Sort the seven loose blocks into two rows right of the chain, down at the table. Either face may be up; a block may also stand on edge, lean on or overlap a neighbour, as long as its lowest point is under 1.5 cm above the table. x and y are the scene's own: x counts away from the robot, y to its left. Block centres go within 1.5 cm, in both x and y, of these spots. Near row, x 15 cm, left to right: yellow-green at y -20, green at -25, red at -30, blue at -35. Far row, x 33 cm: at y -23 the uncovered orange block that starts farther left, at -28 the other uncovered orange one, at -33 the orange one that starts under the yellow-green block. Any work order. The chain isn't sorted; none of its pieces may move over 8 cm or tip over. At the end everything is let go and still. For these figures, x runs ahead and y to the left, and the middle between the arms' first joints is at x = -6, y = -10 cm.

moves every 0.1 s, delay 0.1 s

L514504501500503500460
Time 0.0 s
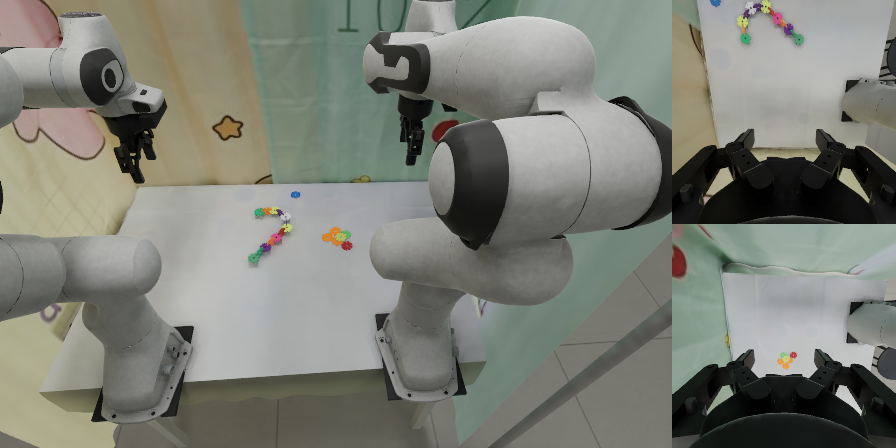C548 R541642436499600500503500400085e548558318 L386645425499600495505495400085e392556310

L527508502500506500460
L541513503500508499460
L549518504500508499472
L552522504500507499487
L539520503499504499500
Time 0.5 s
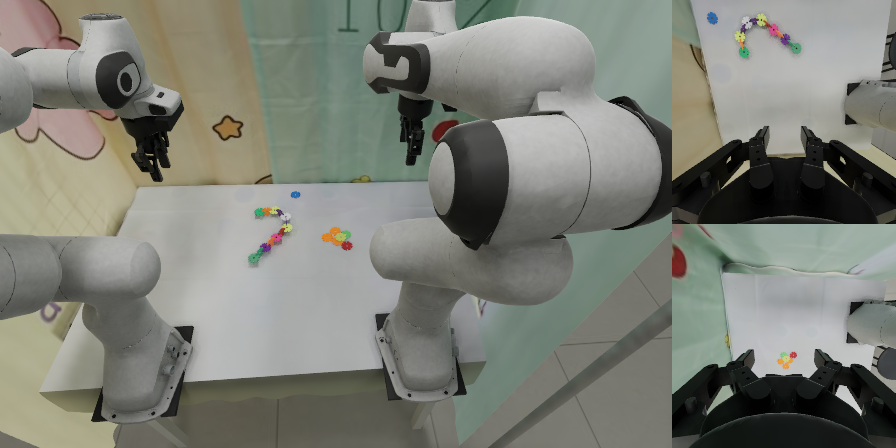C548 R541642436499600500503500400085e548558318 L398647426498600497495497400043e391556310

L538522504498504499500
L539523505498504498500
L545525506498504498500
L538522505498503498500
L540523504498503499500
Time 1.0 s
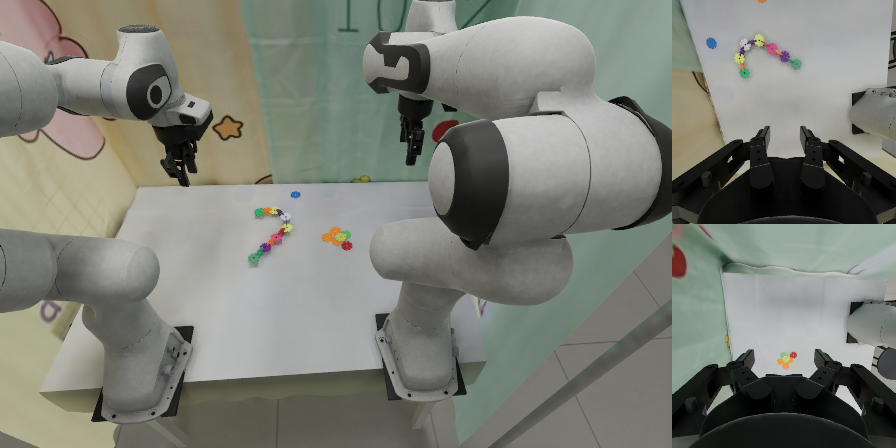C548 R541642436499600500503500400085e548558318 L412652427498600499487498401043e390555314

L541524504498504499500
L546525505498504498500
L539522504497503498500
L540523505497503498500
L542523507497504499500
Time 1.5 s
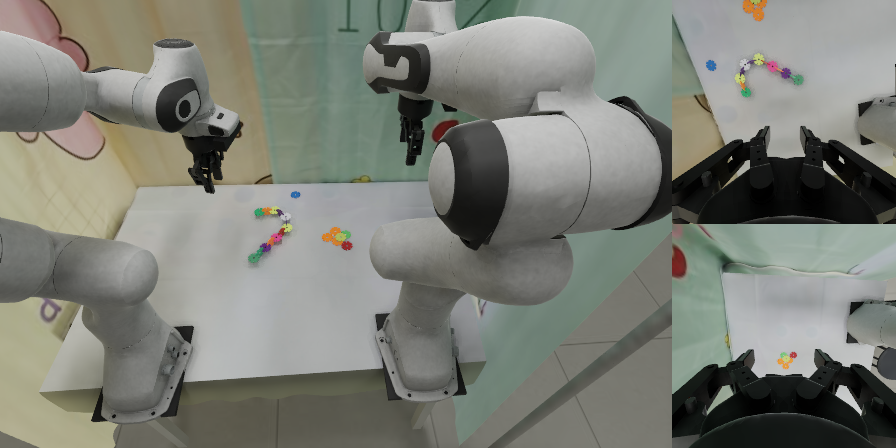C548 R541642436499600500503500400085e548558318 L424658427498600499481499402043e391552320

L547524508497504499500
L541521507497503499500
L543523506497503498500
L544524507497504498500
L548526507497504498500
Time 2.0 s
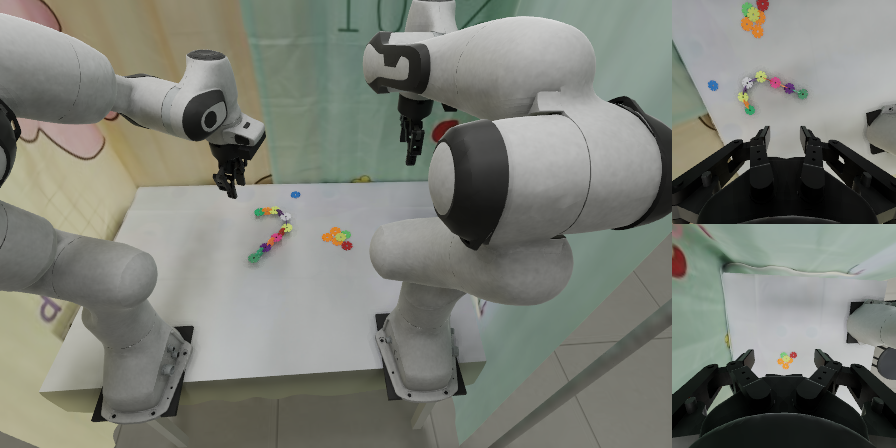C548 R541642436499600500503500400085e548558318 L437663429498600500474500403043e394550329

L541523505497503498500
L543525505497503498500
L544526506497504499500
L547528507497505499500
L539524506497504500500
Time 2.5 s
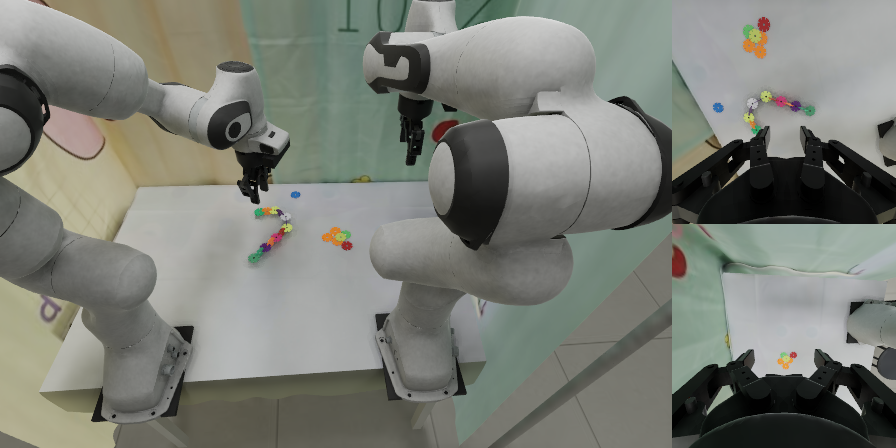C548 R541642436499600500503500400085e548558318 L452670430500600500467500406043e398549341

L539526507498504500500
L540528508498504500500
L544530508499505500500
L537527507498504501500
L539528507498505501500
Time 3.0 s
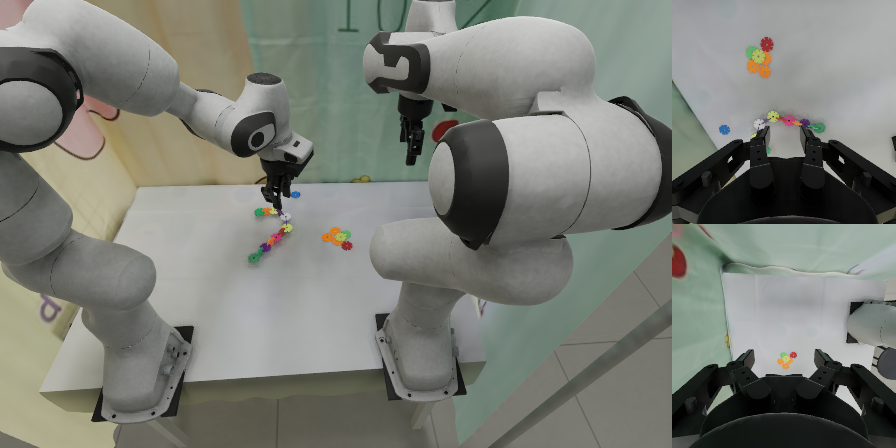C548 R541642436499600500503500400085e548558318 L466677431500600500461500408043e402550353

L541530507498505500500
L545532508499505500500
L538528506498504500500
L539530506498504500500
L541531507498505500500
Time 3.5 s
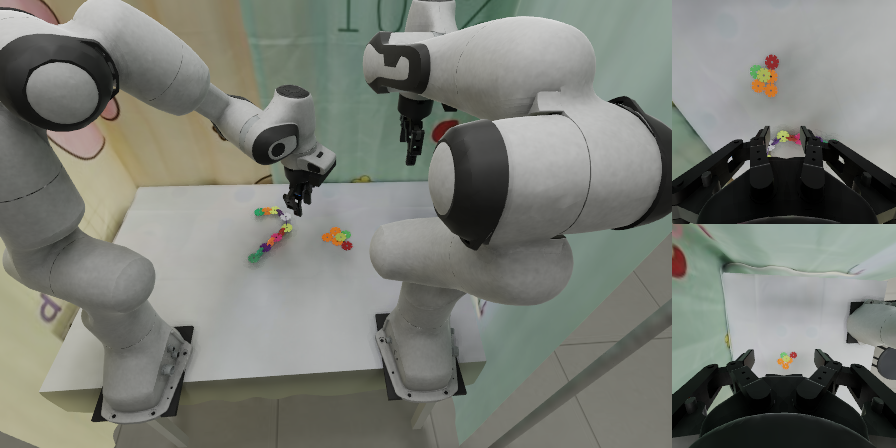C548 R541642436499600500503500400085e548558318 L478684432500600500455500411043e408554365

L544534508499506500500
L537530506499504500500
L535531506499504499500
L531529506499504500500
L527527507499504500500
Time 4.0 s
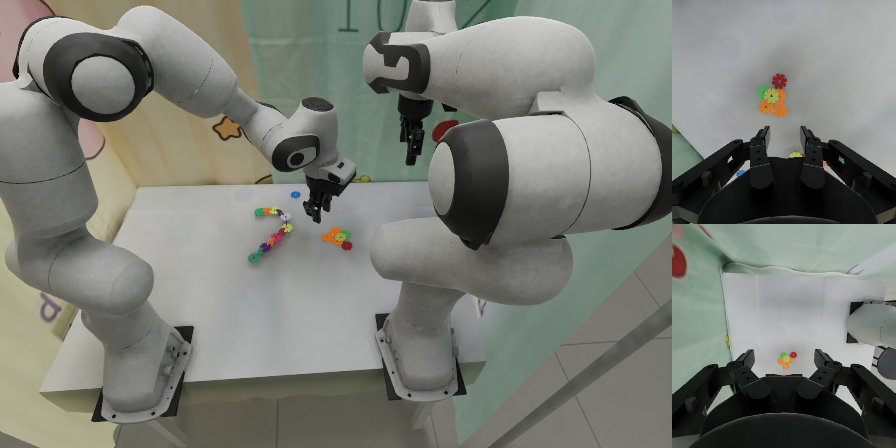C548 R541642436499600500503500400085e548558318 L489691432500600500449500414043e413559375

L524525507499503500500
L521522507500502500500
L515518507
L513517506500502500500
L511516506
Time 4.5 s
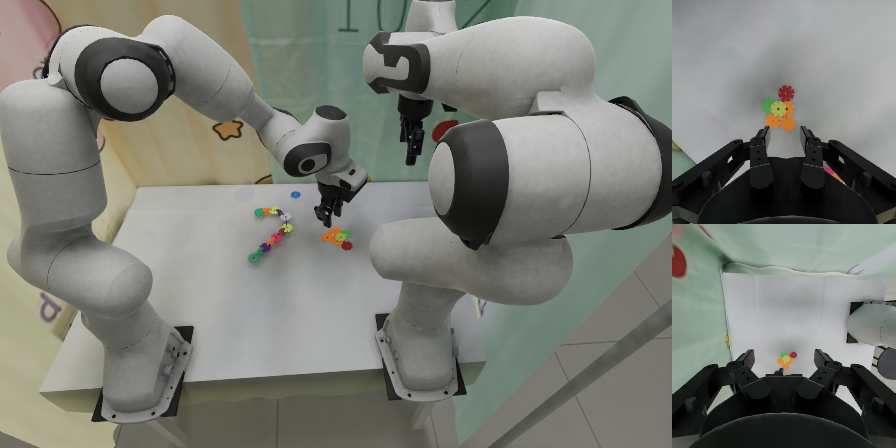C548 R541642436499600500503500400085e548558318 L496696433500600500445500416043e417563381

L511516506500503501500
L511516506500504501500
L511517505500504500500
L511517504500504500500
L508515504500503500500
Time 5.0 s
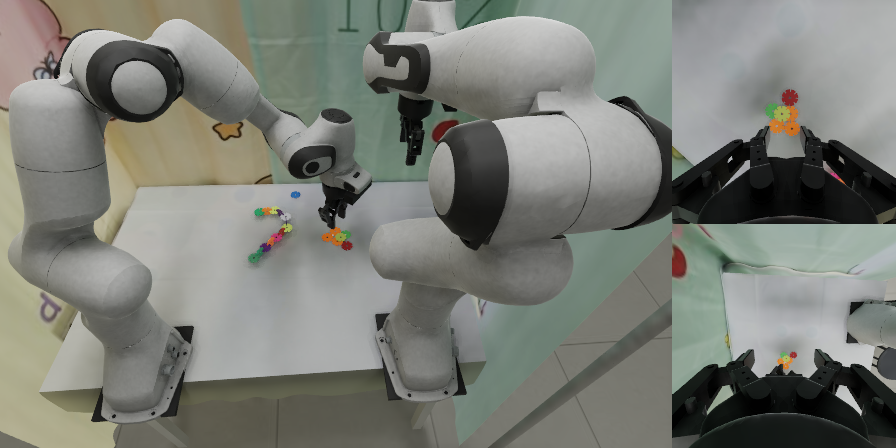C548 R541642436499600500503500400085e548558318 L499698433500600500443500418043e419565384

L506513505
L504511505
L503510505
L503509505
L503509505
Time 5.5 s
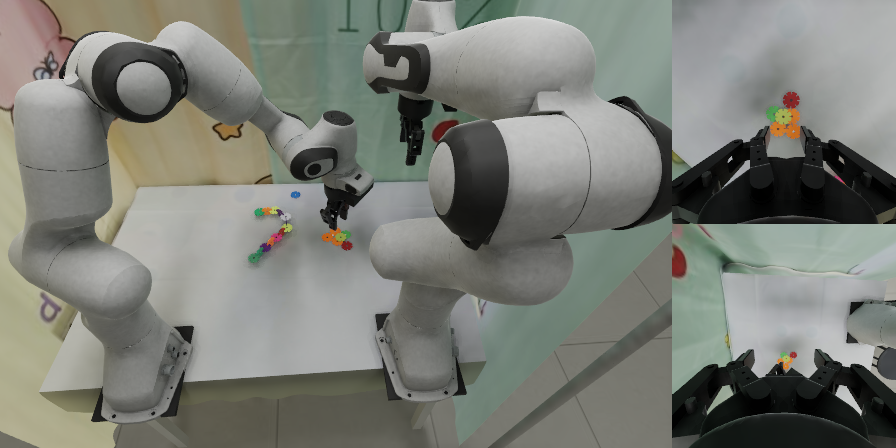C548 R541642436499600500503500400085e548558318 L500699434500600500442500419043e420566385

L503509504
L503507502
L502505501
hold
hold
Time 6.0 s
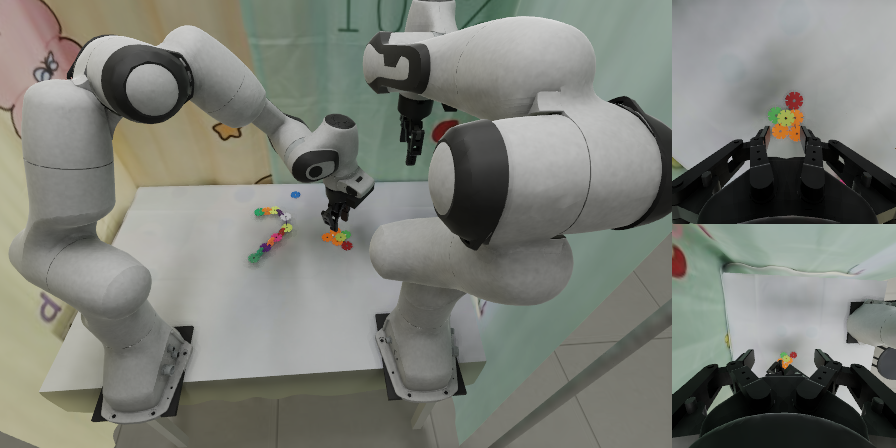C548 R541642436499600500503500400085e548558318 L501703435500600499441500419043e421568387

L499496500
L499496500
L498497499
L498497499
L498497499
L498497499
L498497499
L498497499
L498497499
L498497499
L498498499
L497499498
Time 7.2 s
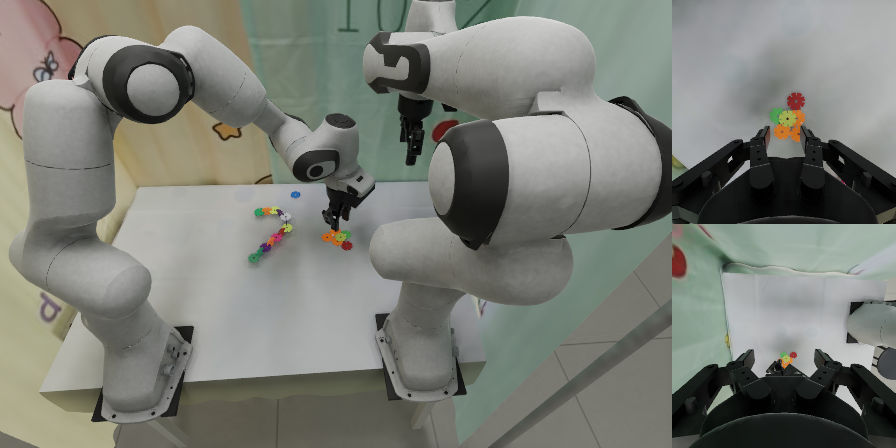C548 R541642436499600500503500400085e548558318 L502702435501600500441500419043e421568387

L497500498
L497500497
L497500498
L498500498
hold
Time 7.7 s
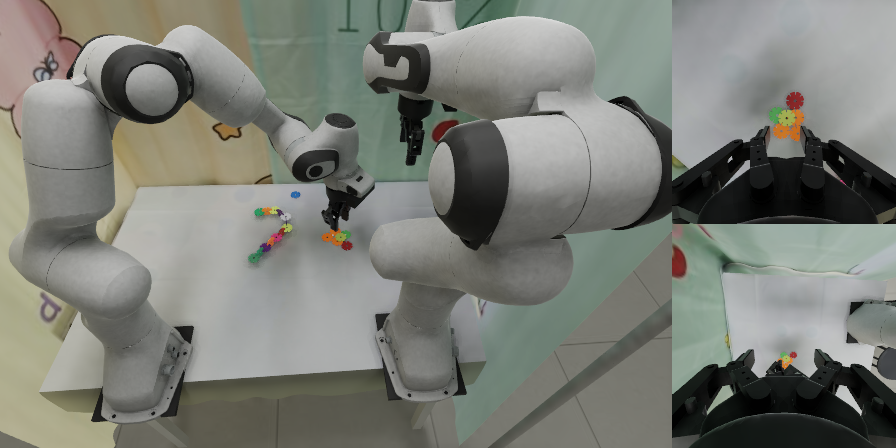C548 R541642436499600500503500400085e548558318 L501702435501600500441500419043e421568386

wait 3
L501509498500501500500
L502516496500503500500
L503522495500504500500
L505525497500504500500
L507526499500504499500
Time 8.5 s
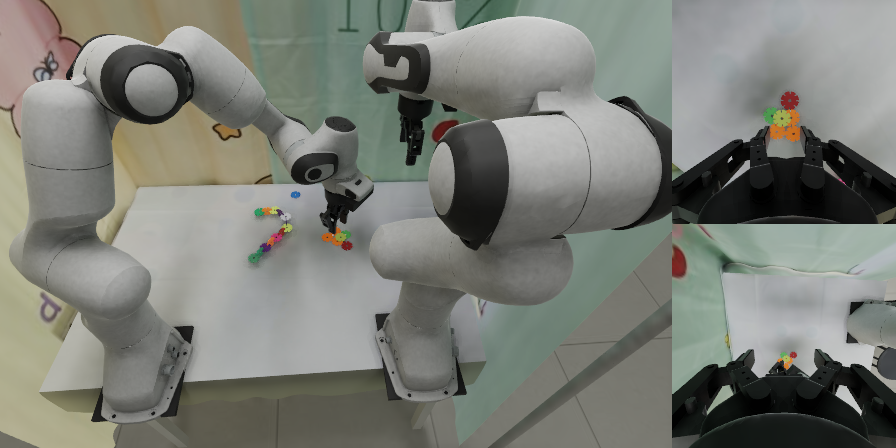C548 R541642436499600500503500400085e548558318 L500703433499600500439499421043e421568386

L509525502500504498500
L509525503500503498500
L509524504500503498500
L509523505500503498500
L510522505499503498500
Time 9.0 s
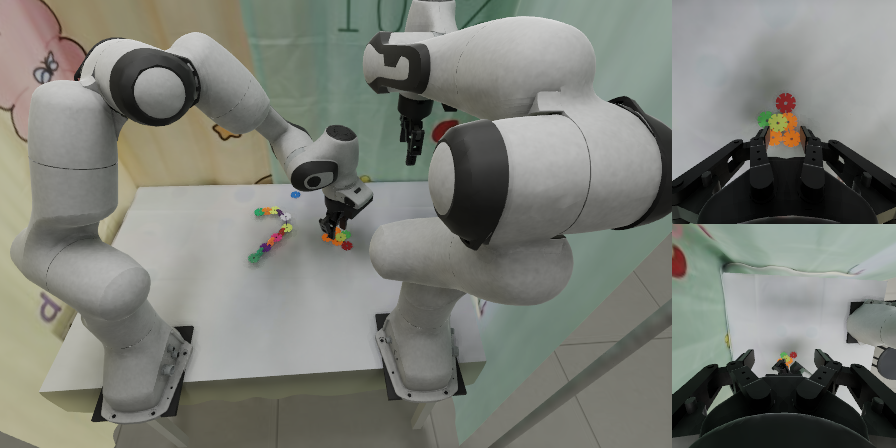C548 R541642436499600500503500400085e548558318 L499708432498600500436499423043e423569388

L510519505499503498500
L511516506500502497500
L512514507500501497500
L511513507
L511512506
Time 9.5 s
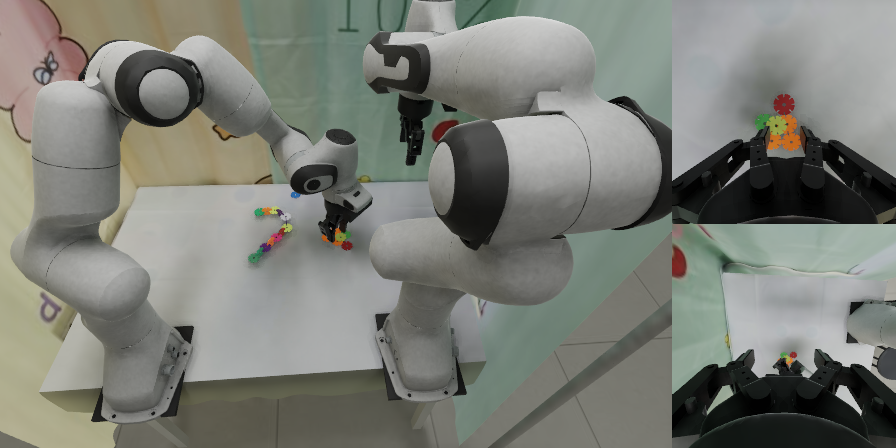C548 R541642436499600500503500400085e548558318 L499710431498600500435498424043e423571389

L511512506
L510512506
L507510504
L505506503
L502502501
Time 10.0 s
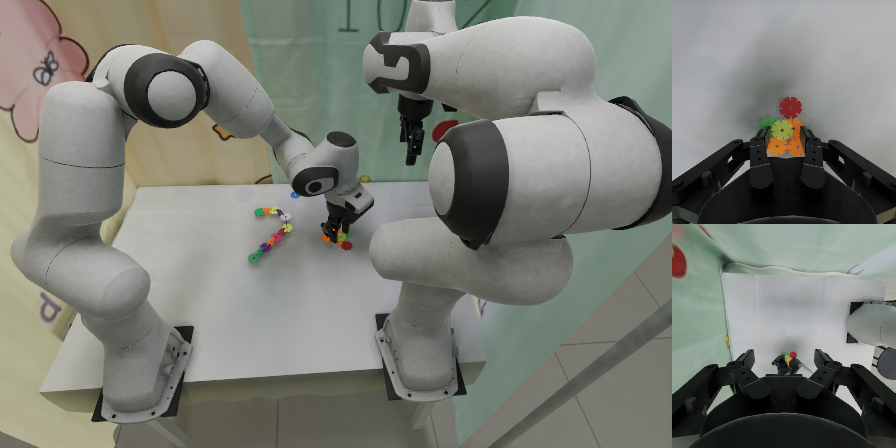C548 R541642436499600500503500400085e548558318 L501713433500600499434499425043e424573391

L501498500
L499496499
L498496499
L497497499
L497497500
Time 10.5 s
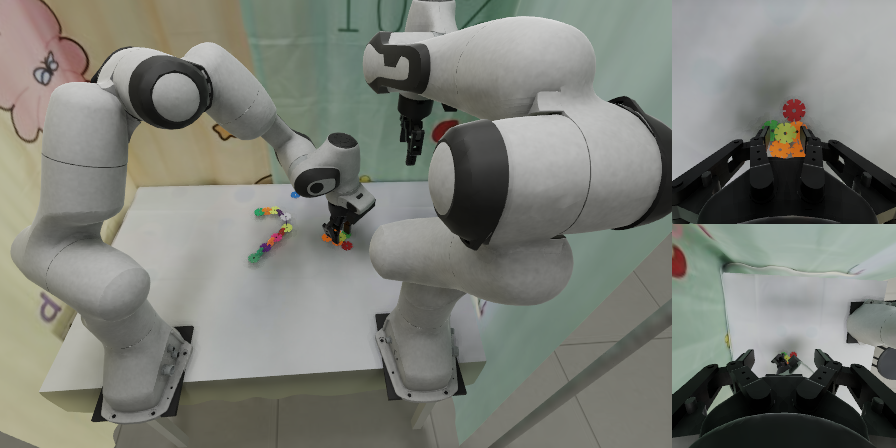C548 R541642436499600500503500400085e548558318 L502714433500600499434500425043e425574392

L497497500
L497497499
L497497499
L497497499
L498497499
L497497499
L497497499
L497498498
L497499498
L498500498
hold
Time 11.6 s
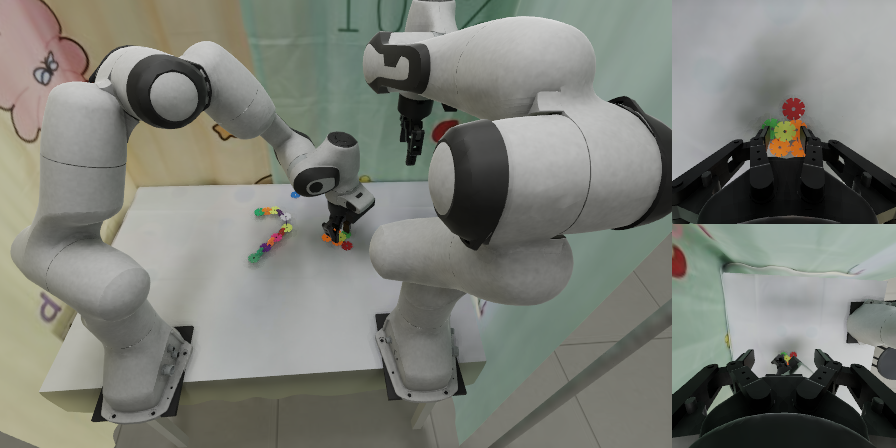C548 R541642436499600500503500400085e548558318 L502713433500600500434500425043e425573391

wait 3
L501503501
L503505502
L503505502
L504507502
L505509502
L506511502
L507512503
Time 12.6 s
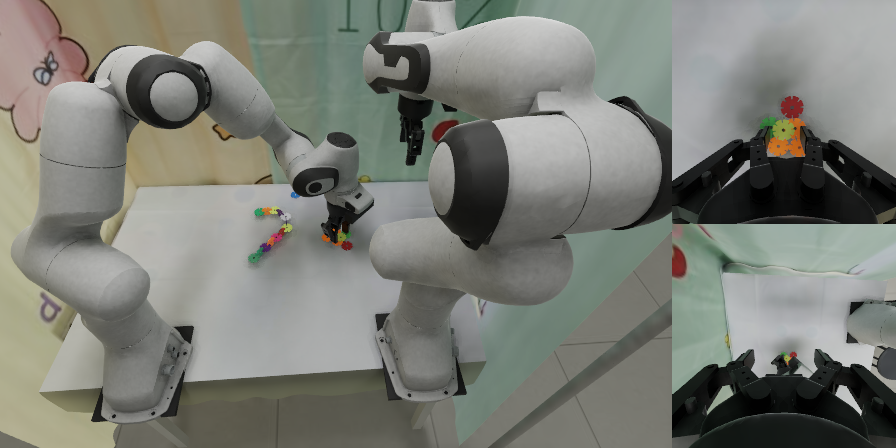C548 R541642436499600500503500400085e548558318 L501713433500600500434500425043e425573391

L508513503
L510514504
L511516504
L512517505
L513518506
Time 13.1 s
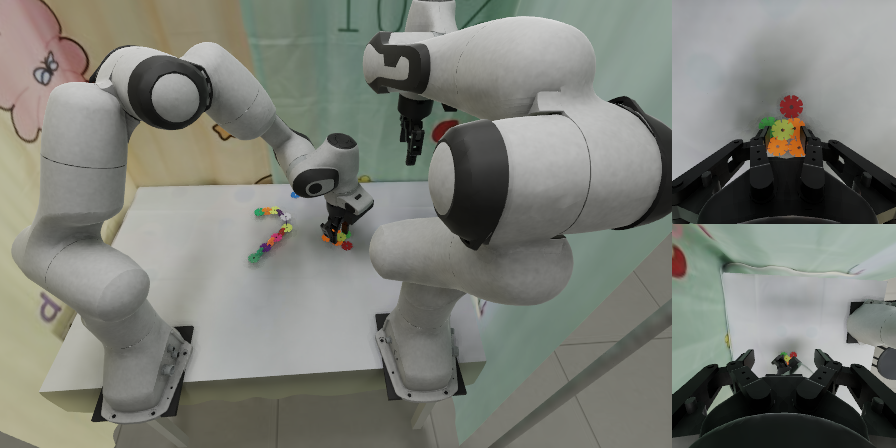C548 R541642436499600500503500400085e548558318 L501714433499600500434499425043e425573391

L513519506
L514520506
L514522507
L500500500500500500500
L500500500
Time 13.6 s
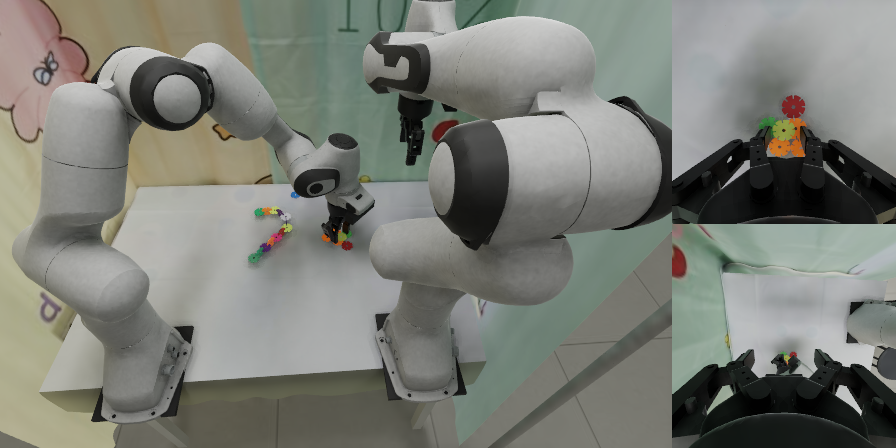C548 R541642436499600500503500400085e548558318 L502714434499600501434500425043e426574391

hold
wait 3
L500501500500500500474
L500500500500500500474
L500500499500500500475
L500502498499499500487
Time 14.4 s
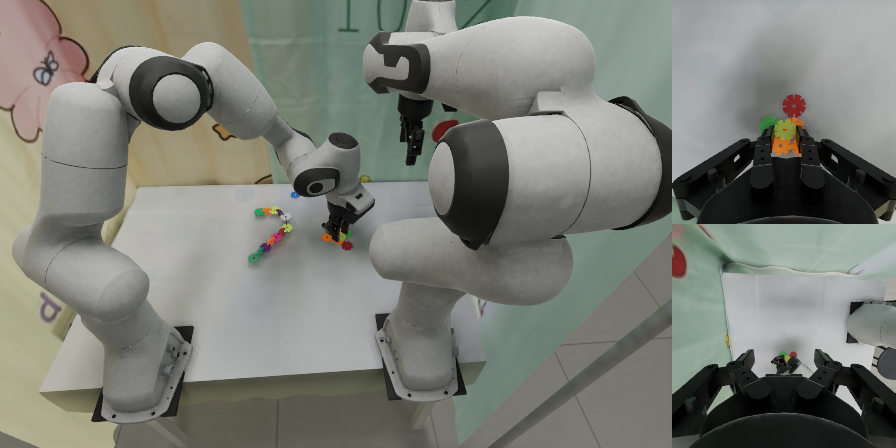C548 R541642436499600500503500400085e548558318 L501714434499600501433500426030e426574391

L501502498499499500487
L501502499499499500487
L501502499
L502502499
L502502500
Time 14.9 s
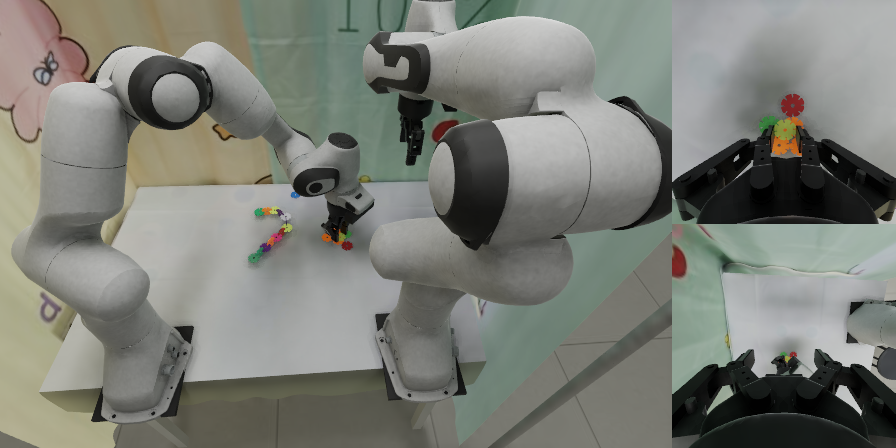C548 R541642436499600500503500400085e548558318 L501714433498600501434499425030e425573391

L502502500
L502496500
L502490500
L502481500
L501473501
L501474503
L500477503
L500484502
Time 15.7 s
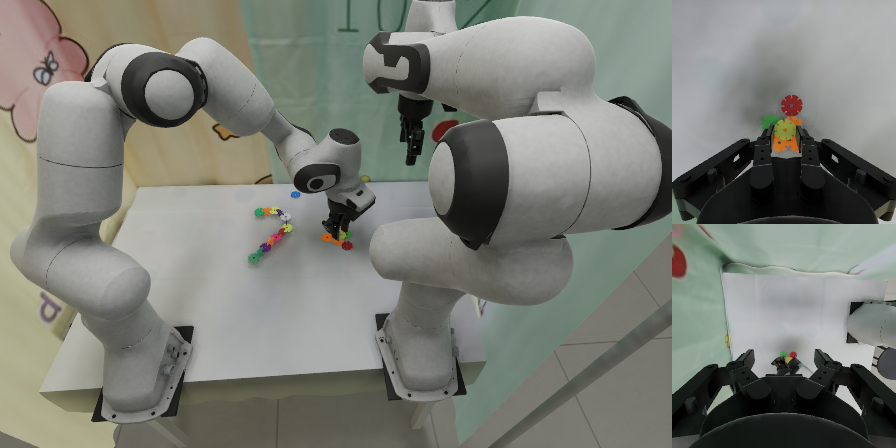C548 R541642436499600500503500400085e548558318 L501710433498600501434499425030e424572390

L500490500
L500493498
L500493498
L500493499
L499494499
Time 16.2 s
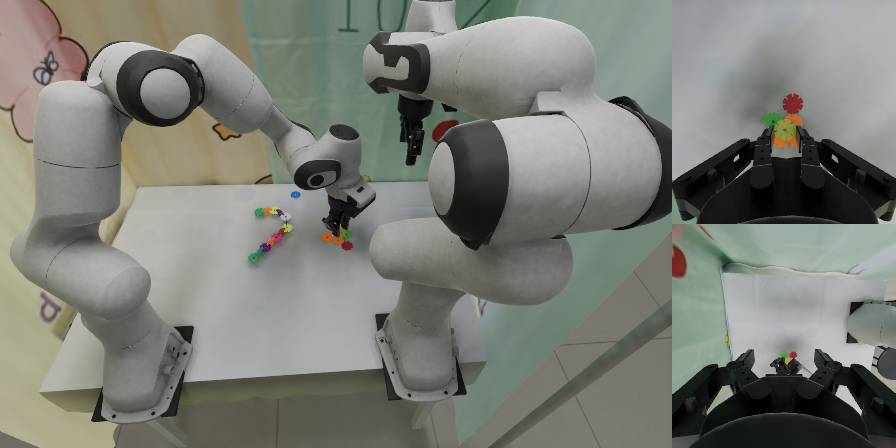C548 R541642436499600500503500400085e548558318 L502708434499600500435499424030e423571389

L499495500
L499498499
hold
L499502498
L500502499
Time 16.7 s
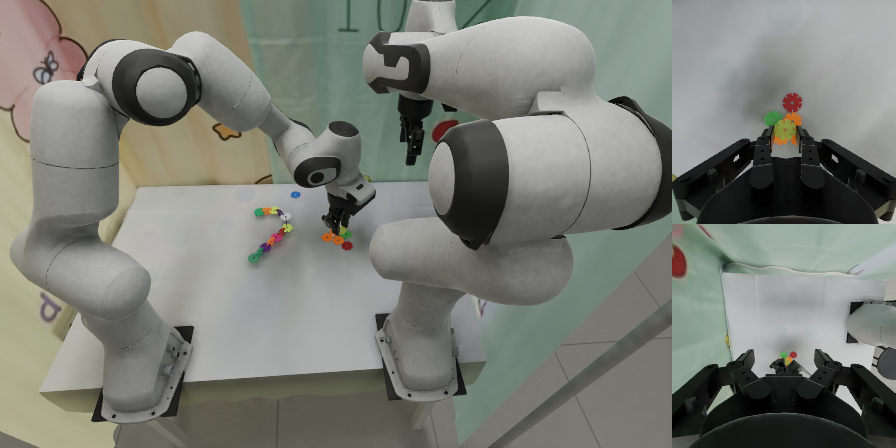C548 R541642436499600500503500400085e548558318 L501706434499600500434499425030e423570388

hold
hold
hold
hold
hold
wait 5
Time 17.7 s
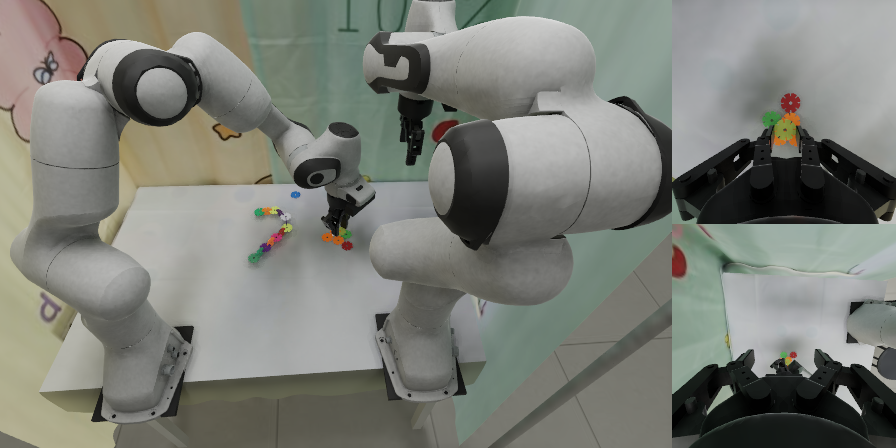C548 R541642436499600500503500400085e548558318 L501707433498600500434499425030e423570388

hold
L495499487
L489498473500500499490
L488498473
L482498464
L478497459
L476497453
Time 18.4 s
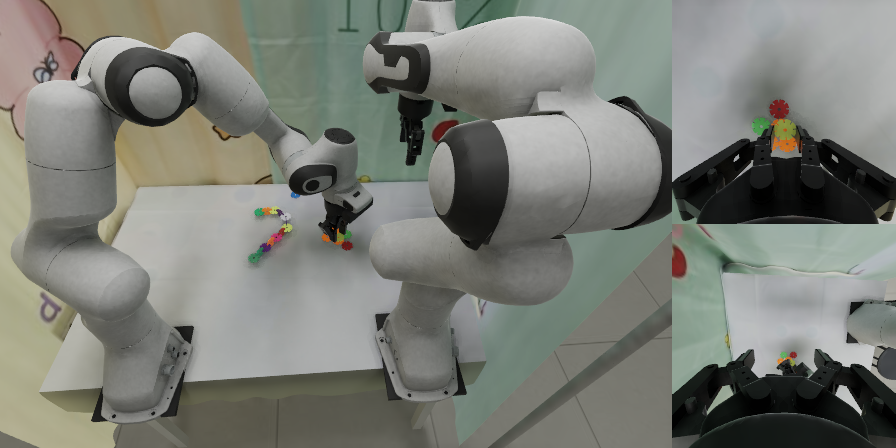C548 R541642436499600500503500400085e548558318 L499707426499600500433499426030e422567385

L479497459
L479499461
L481501465501498499490
L483503468
L485504470
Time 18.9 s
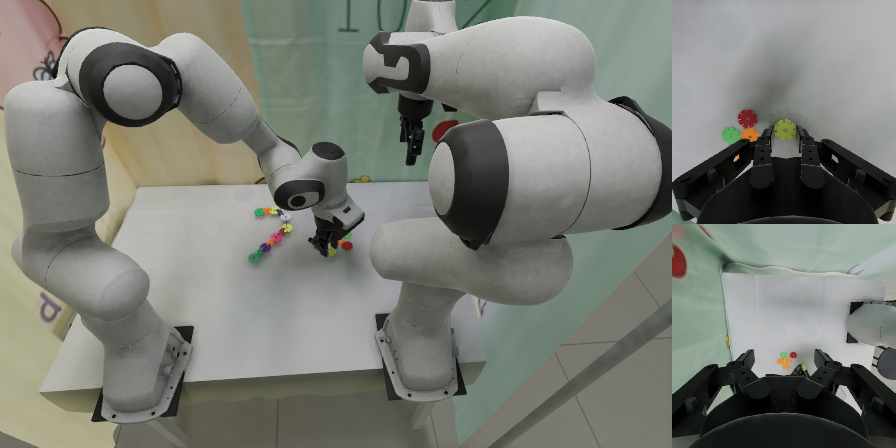C548 R541642436499600500503500400085e548558318 L493708414500600500433500426030e420563379

L487503474
L490501481
L493502485
L494504488
L495506489
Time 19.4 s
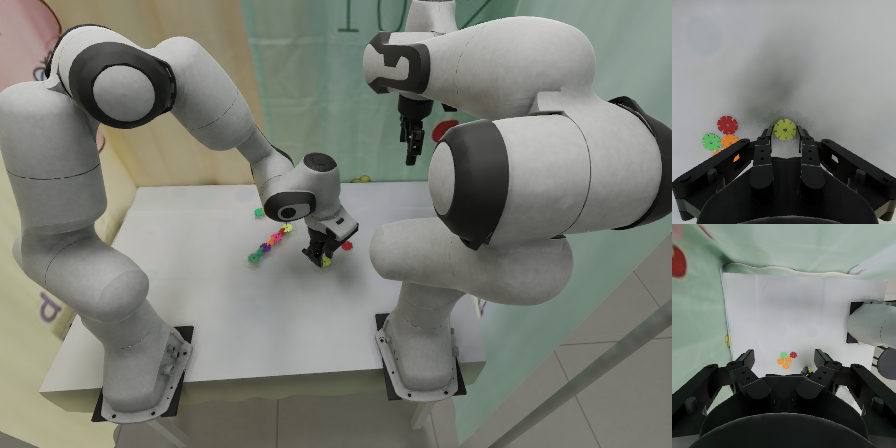C548 R541642436499600500503500400085e548558318 L490710407501600500433500426030e419561377

L495507490
L494508491
L494509492
L495508494
L496507496
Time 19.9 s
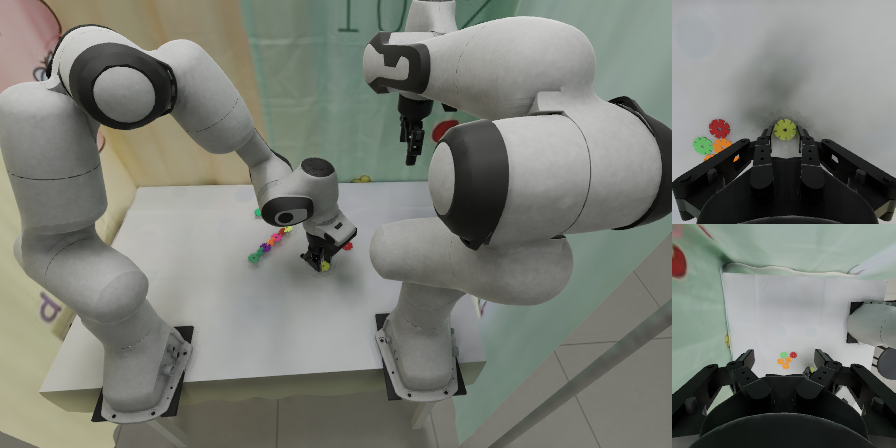C548 R541642436499600500503500400085e548558318 L489711405501600499434500425030e420561376

L497506497
L498505497
L499505497
L500504498
L500503499500500499514
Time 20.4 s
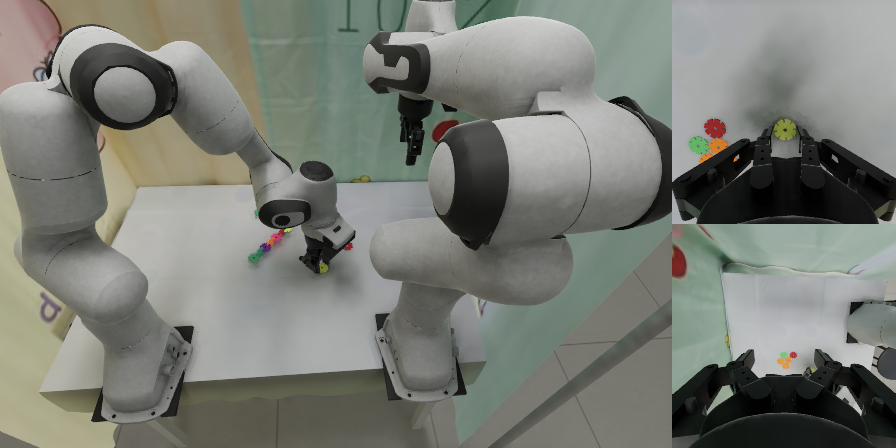C548 R541642436499600500503500400085e548558318 L488712404500600501434501425030e420562376

L501503499499500499513
L501503500499500499513
L501502500499500500506
L501502501
hold
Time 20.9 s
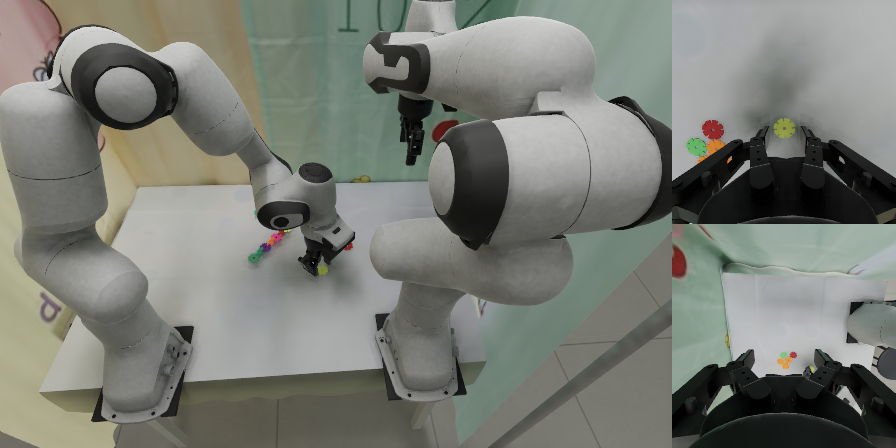C548 R541642436499600500503500400085e548558318 L488713404501600501434501425043e420562376

L501500502
L502500502
L502499501
L503499500
L503499500
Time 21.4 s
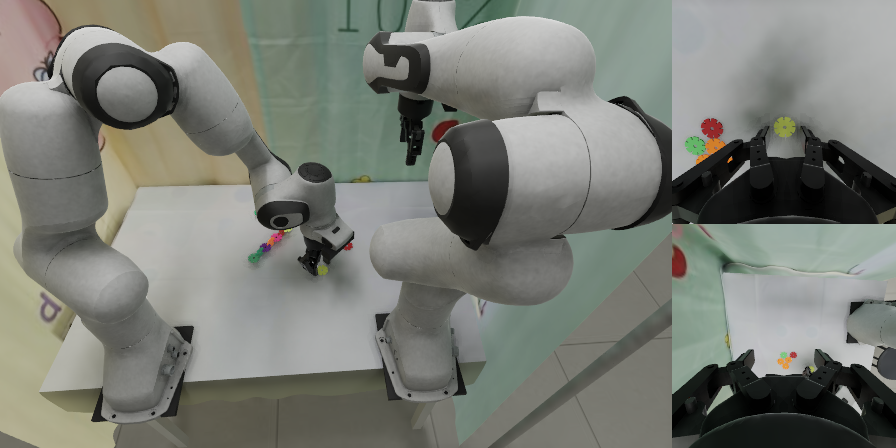C548 R541642436499600500503500400085e548558318 L488713404501600501434501425042e420562377

L502500499
hold
hold
hold
hold
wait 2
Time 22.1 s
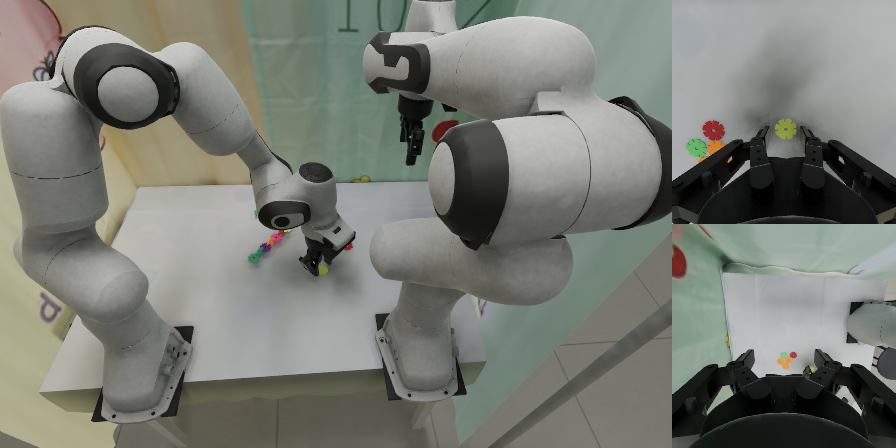C548 R541642436499600500503500400085e548558318 L489713404501600500434501425042e420562377

hold
hold
L506489508
L513479515
L522478525
L529479532
